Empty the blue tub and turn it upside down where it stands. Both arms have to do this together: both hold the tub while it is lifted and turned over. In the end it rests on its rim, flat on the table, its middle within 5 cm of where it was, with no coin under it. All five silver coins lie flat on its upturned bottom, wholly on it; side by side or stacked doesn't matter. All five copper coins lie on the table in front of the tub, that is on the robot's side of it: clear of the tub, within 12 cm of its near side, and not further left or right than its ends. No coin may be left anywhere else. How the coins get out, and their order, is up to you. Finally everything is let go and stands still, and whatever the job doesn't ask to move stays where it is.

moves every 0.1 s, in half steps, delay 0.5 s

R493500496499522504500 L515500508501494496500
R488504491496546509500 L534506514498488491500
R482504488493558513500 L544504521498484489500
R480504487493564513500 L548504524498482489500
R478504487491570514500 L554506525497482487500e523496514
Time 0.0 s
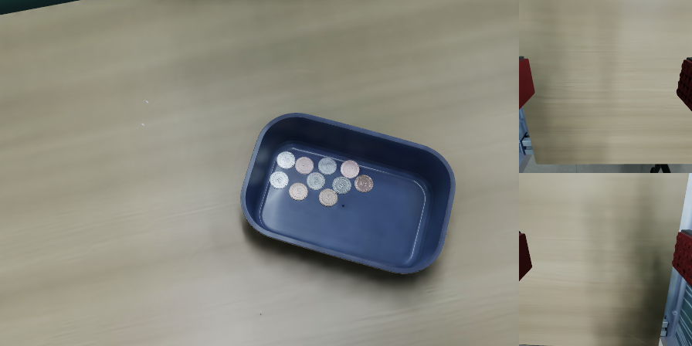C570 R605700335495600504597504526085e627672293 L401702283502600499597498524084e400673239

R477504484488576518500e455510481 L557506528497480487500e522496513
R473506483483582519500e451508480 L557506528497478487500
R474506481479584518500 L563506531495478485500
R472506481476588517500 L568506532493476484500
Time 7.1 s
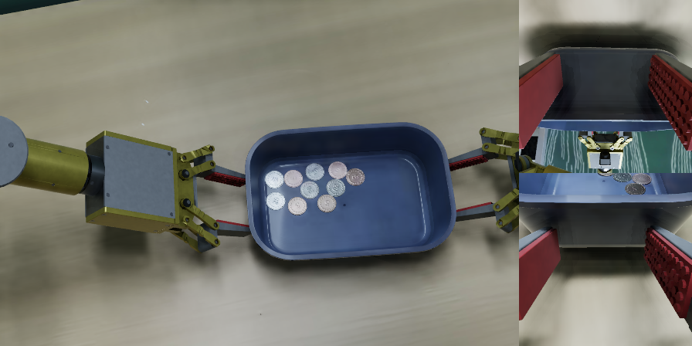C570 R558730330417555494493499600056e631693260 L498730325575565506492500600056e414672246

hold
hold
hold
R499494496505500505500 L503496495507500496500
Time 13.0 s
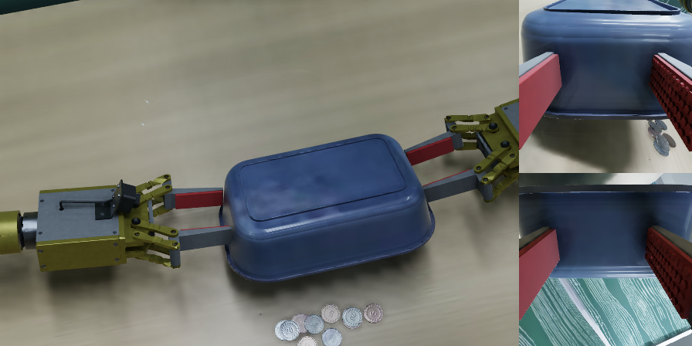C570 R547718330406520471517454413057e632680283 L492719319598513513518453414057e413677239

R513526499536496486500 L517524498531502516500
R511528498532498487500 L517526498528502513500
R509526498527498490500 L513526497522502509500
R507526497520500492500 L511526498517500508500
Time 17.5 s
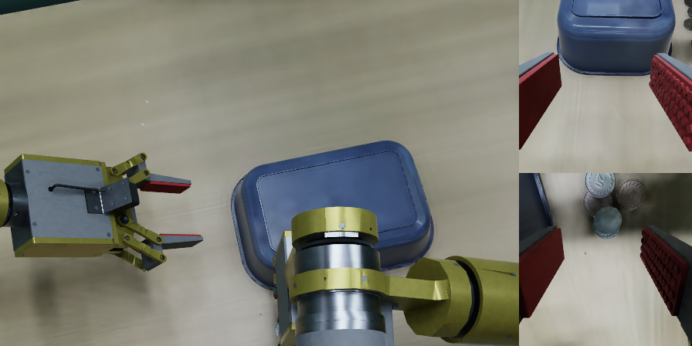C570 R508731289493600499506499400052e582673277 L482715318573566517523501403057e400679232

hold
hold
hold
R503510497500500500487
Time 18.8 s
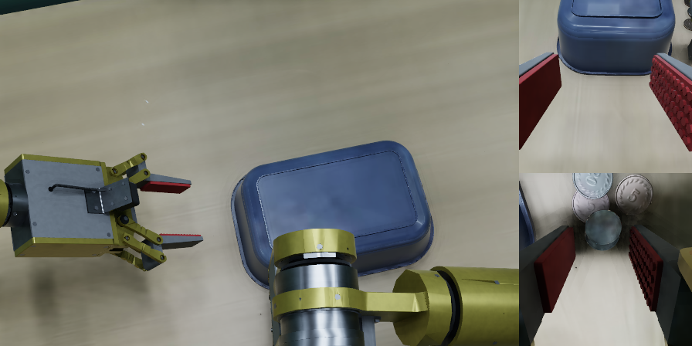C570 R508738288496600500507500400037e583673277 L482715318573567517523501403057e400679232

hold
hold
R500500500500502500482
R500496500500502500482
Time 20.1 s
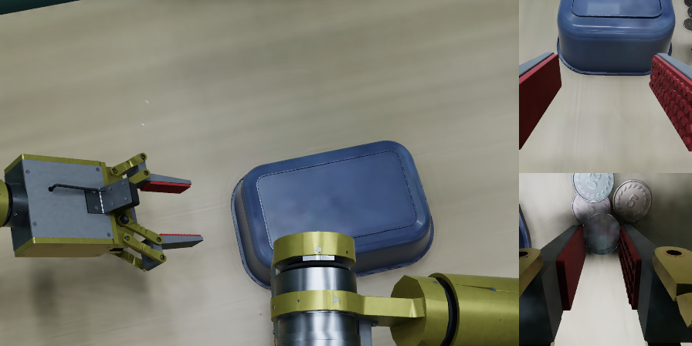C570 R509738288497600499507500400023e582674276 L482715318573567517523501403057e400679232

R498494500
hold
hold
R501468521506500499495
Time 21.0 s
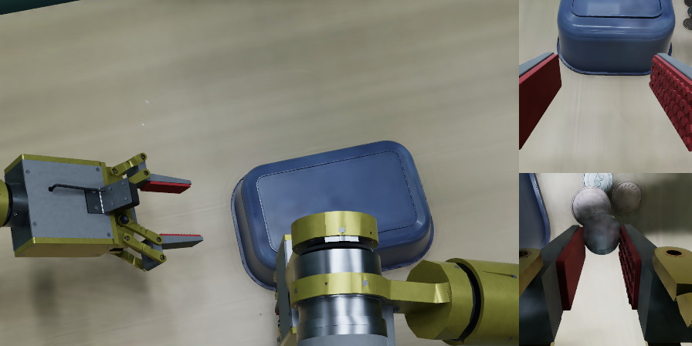C570 R510727289494600500507500400023e582671279 L482715318573567517523501403057e400679232

R504516544513500499500
R504510511e498516483
R500504500500500500514e494516480
R499504494500500502510
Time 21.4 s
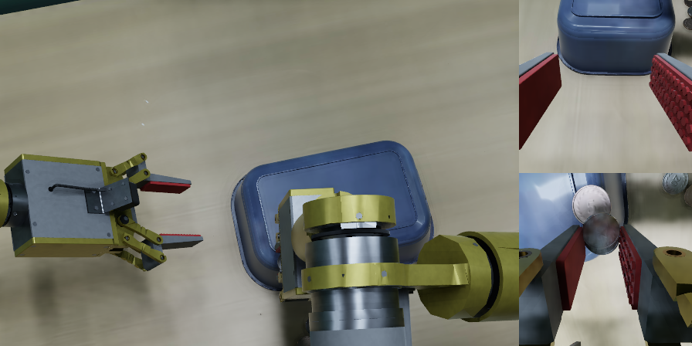C570 R508718309490597521505522403023e583667285 L482715318573567517523501403057e400679232

R500500498500500500508
hold
hold
hold
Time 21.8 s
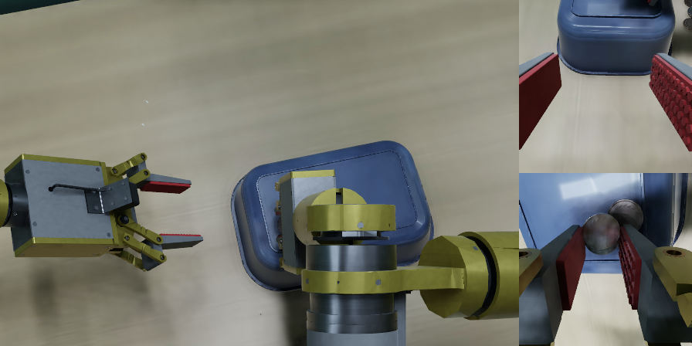C570 R509720315491596527506528404025e585668285 L482715318573567517523501403057e400679232

hold
hold
hold
hold
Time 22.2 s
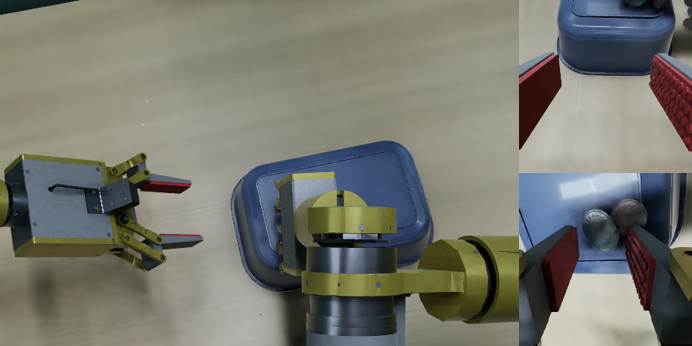C570 R509720315491596527506528404032e585668285 L482715318573567517523501403057e400679232

R522488474490500498519
R546476451483500494519
R569494424473500492514
R585518401465500490500
R570556420473500492500
R547584447483500494500
R527566473491502496500
R508536492
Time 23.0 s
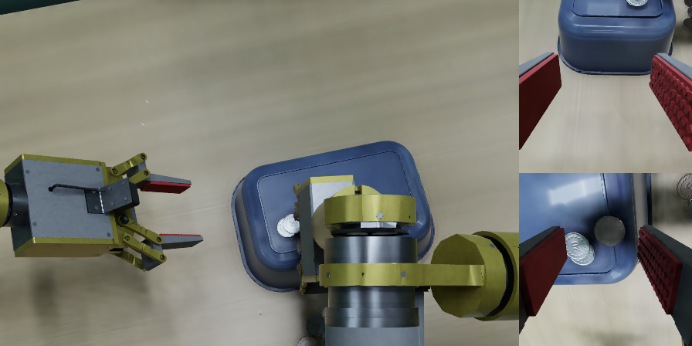C570 R518718305495599515507516401050e587671283 L482715318573567517523501403057e400679232

R500518500
R502512500
R500506500
Re496504491
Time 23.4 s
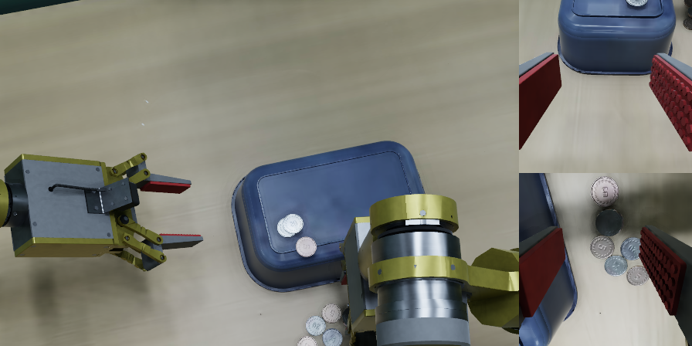C570 R530731292500600499506499400050e593678279 L482715318573567517523501403057e400679232

Re496504491
hold
hold
hold
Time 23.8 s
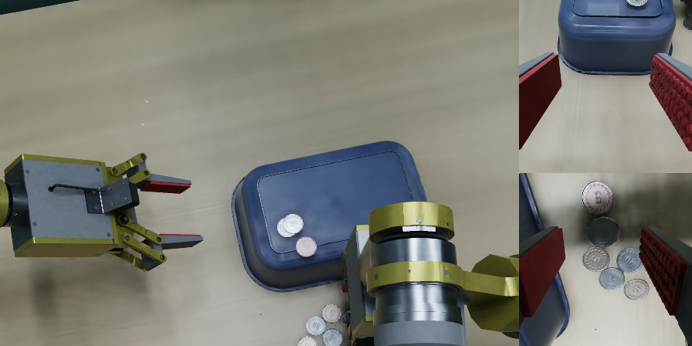C570 R529733292500600500506500400050e594680277 L482715318573567517523501403057e400679232

R502484500
R504470499
R500490500
R498516500
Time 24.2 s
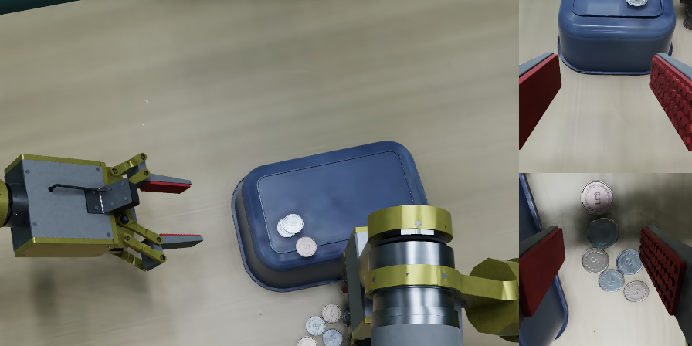C570 R529734292500600500506500400050e594680277 L482715318573567517523501403057e400679232

R500518500
R502512500
R500506500
hold
hold
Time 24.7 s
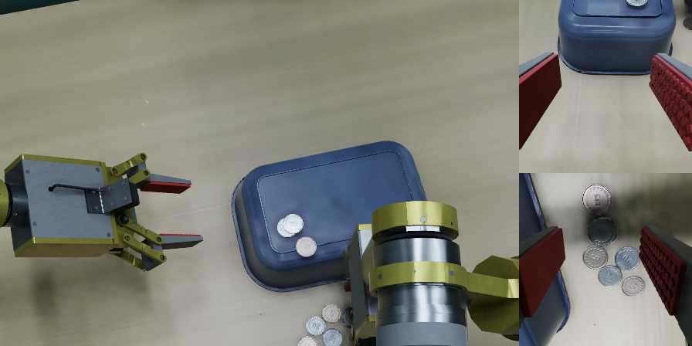C570 R529732292499600500506500400050e594680277 L482715318573567517523501403057e400679232

hold
R502508500500500500483
R502516499500498500483
R502522499500498500489
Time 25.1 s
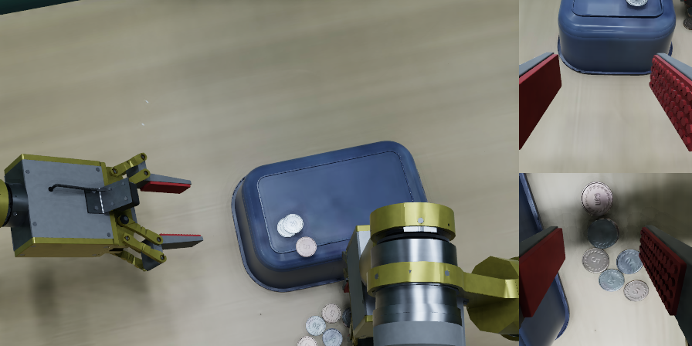C570 R529733292500600500506500400050e594680277 L482715318573567517523501403057e400679232

R502524500
R502520500
R500514500e497508485
R500510500e493508484
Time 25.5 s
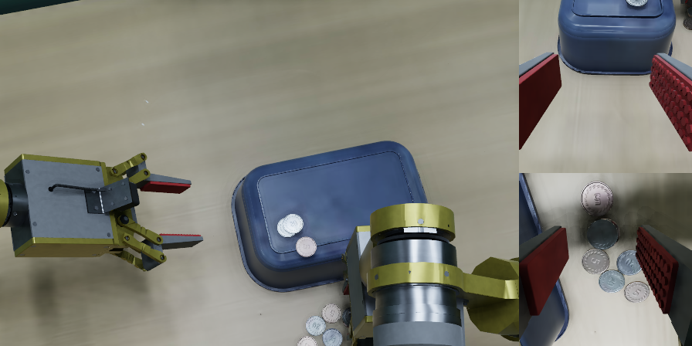C570 R530735292499600500506500400029e595681276 L482715318573567517523501403057e400679232

R499506498
hold
hold
hold
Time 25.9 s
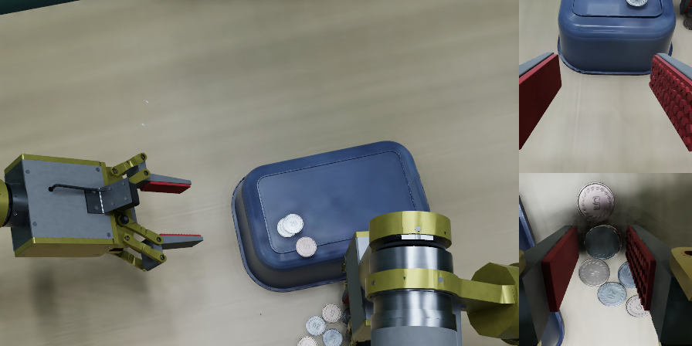C570 R530739292500600501507501400032e596682275 L482715318573567517523501403057e400679232

hold
R499492498
R499482498
R498490500
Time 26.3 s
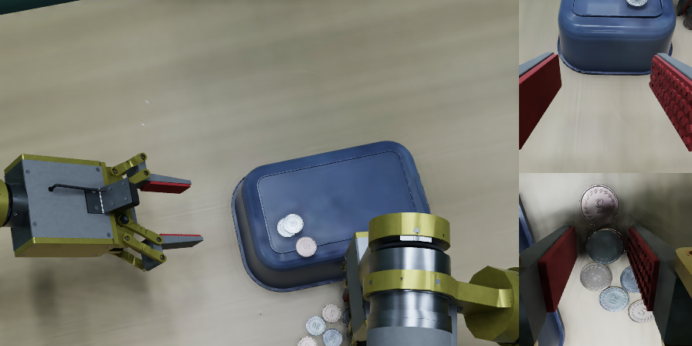C570 R530739293500600500507500400035e596683274 L482715318573567517523501403057e400679232

R500504502
R502506500
R500504500
R500502500500502500486
R500502500500502500486
R500500500500500500491
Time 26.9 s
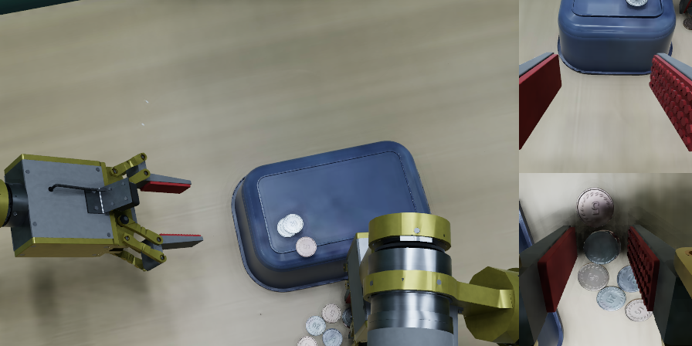C570 R530738292500600500507500400035e596683274 L482715318573567517523501403057e400679232

hold
hold
hold
hold
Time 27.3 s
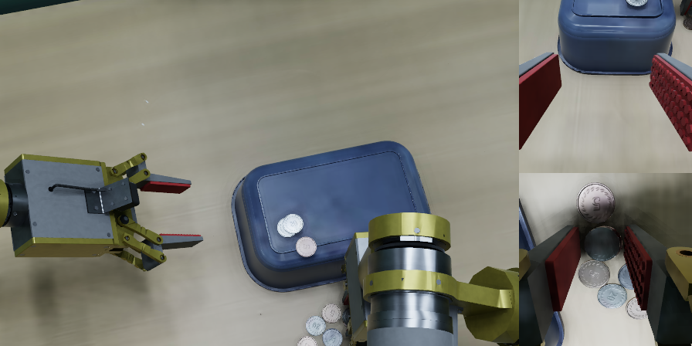C570 R530739292500600500506500400023e596683274 L482715318573567517523501403057e400679232

hold
R500494500
R500486500
R500474500
R498464500
R496460499
R498460501
R498478501
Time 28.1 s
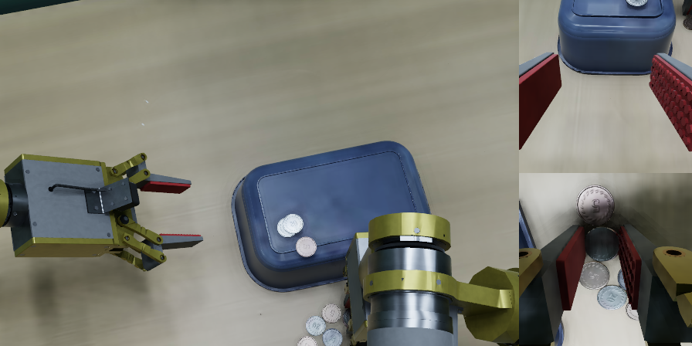C570 R531738292501600500506500400023e595682274 L482715318573567517523501403057e400679232

R498494500
hold
hold
R494466519506500501495
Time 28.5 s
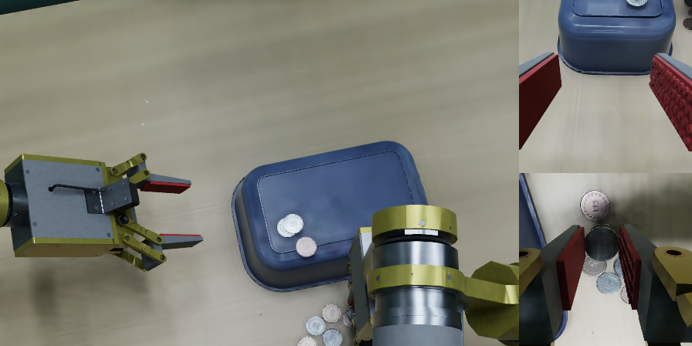C570 R531730292501600500507500400023e593681275 L482715318573567517523501403057e400679232

R487434538512500503506
R472440578524500510500
R460460608534500514500
R471492598531500509500
R477514579525500508500
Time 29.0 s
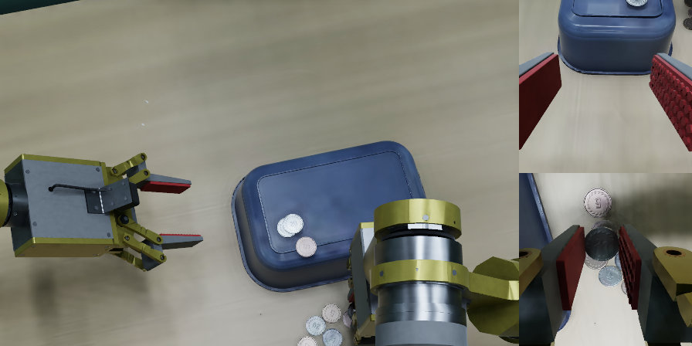C570 R530727293500600501507501400023e592679277 L482715318573567517523501403057e400679232

R491516539512500503500
R500508508
R500502500500500500514
R500502500500500500510
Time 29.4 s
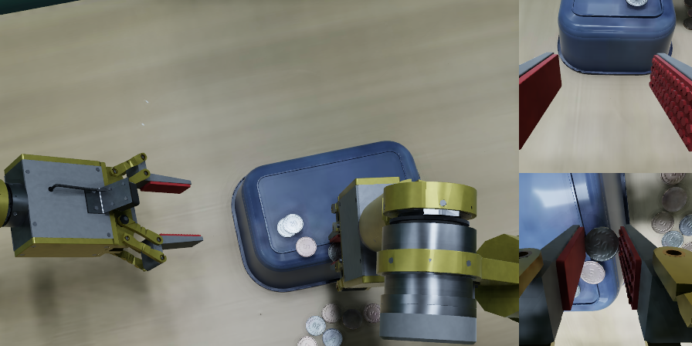C570 R522717312491597522505522403023e591675282 L482715318573567517523501403057e400679232

R500502500500500500507
hold
hold
hold
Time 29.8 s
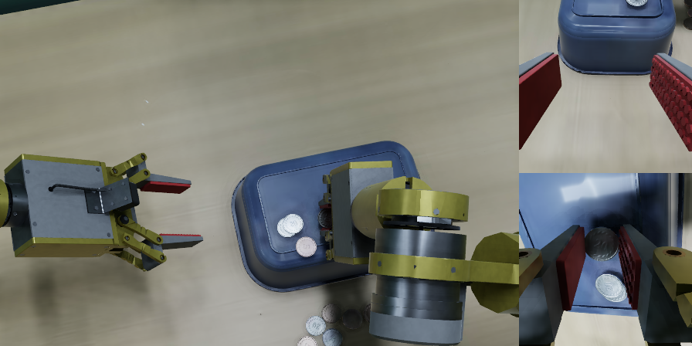C570 R522720317491596527504528404025e594674284 L482715318573567517523501403057e400679232

hold
hold
hold
hold
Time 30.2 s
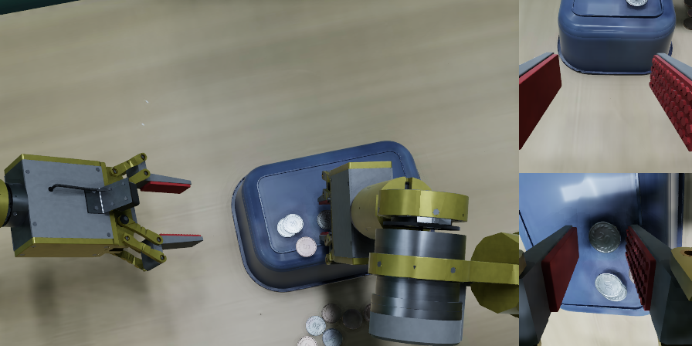C570 R521720317491596527504528404032e592674283 L482715318573567517523501403057e400679232

R497486495496516501519
R494472492491532502519
R487476487488550506515
R485486484485564505500
R482490481483568504500
R481488483483568504500
R486488489485566505500
R488488489485568505500
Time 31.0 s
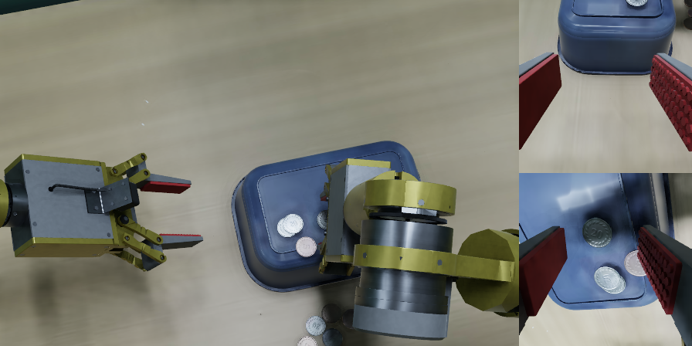C570 R520716316495597524482522404050e587671283 L482715318573567517523501403057e400679232

R487488487483568504500
R485488486483568504500
R491504494491538502500
R500520500500506500500
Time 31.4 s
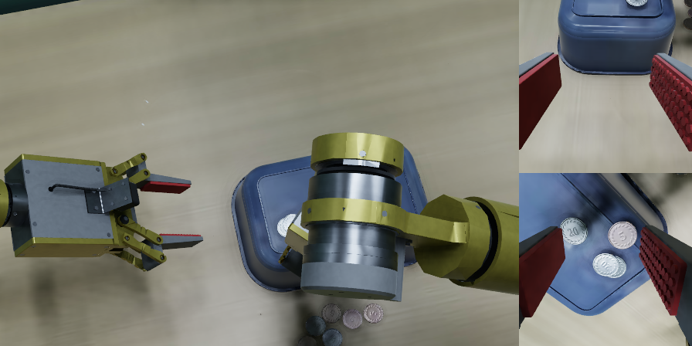C570 R517715311500599511434509425050e581664286 L482715318573567517523501403057e400679232

R502520499e514500509
R500512500e513494513
R501504504
hold
